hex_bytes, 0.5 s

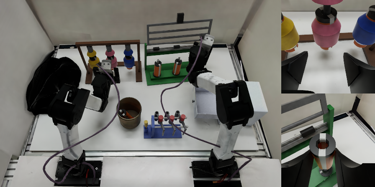R 303 772 723, 44 14 89, 89 1 -45, 38. L -178 849 666, 7 8 99, 100 -1 -7, 73. Camera 954, -1 85 52, 100 2 0

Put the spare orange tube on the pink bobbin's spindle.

7467FF81A800800800FFF800800800800800800205
